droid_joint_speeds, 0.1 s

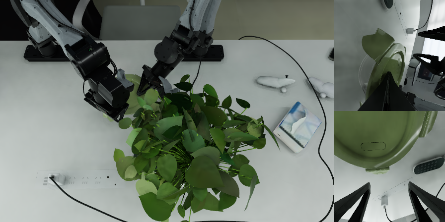R joints 44 124 113 -73 5 -100, 331 -10 117, 13 1 -99, 59 80 8, 79. L joints -37 72 18 19 14 -77, 232 80 82, 48 -68 -56, 28 -49 83, 0. Camera 692 165 834, -46 1 -89, 1 100 1

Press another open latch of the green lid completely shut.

[-0.01, -0.02, -0.04, 0.02, -0.04, 0.01, 0.19, 0.01, -0.01, 0.00, -0.02, 0.00, 0.01, 1.00]
